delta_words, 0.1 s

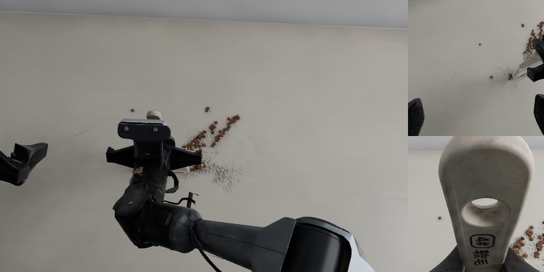R -86 683 342, 3 50 86, 100 0 -3, 19. L -285 531 259, 27 74 61, 91 0 -41, 98. Camera 835, 0 90 44, 100 0 0

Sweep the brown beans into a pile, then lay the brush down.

R right 1 up 2 away 2 tipaway 0 close 19 L right 0 tipaway 0 open 1
